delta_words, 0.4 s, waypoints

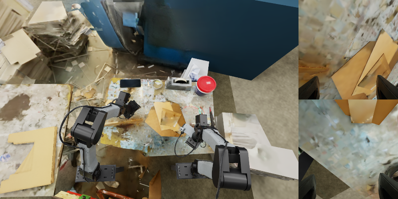R 268 952 137, 0 100 0, 62 0 78, 69. L -88 971 333, 46 85 23, 68 -51 53, 66. Camera 1065, 0 92 39, 100 0 0

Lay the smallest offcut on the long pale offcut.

R right 0 open 1 L left 69 down 6 away 24 tipnear 8 ccw 13 tipleft 14 open 9
